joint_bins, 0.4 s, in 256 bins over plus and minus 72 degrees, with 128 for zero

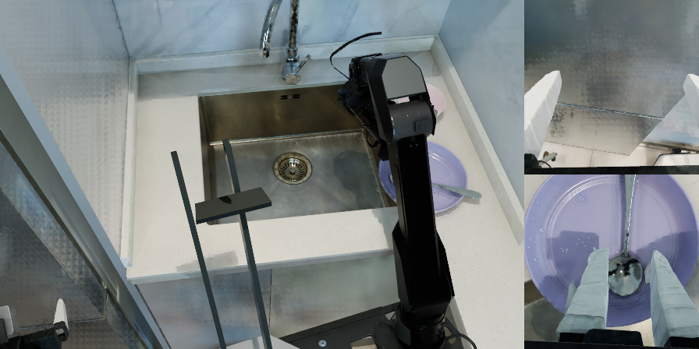R joints -6 112 -93 75 -34 128, 279 -460 75, -41 -55 -73, -80 60 -1, 32. L joints 3 2 0 -1 -2 1, 144 333 147, 93 1 -38, 0 -100 -4, 101. Camera -233 41 970, 54 -17 -83, -29 -96 0

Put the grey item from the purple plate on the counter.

123 127 145 110 128 123 81 128 128 128 128 128 128 255
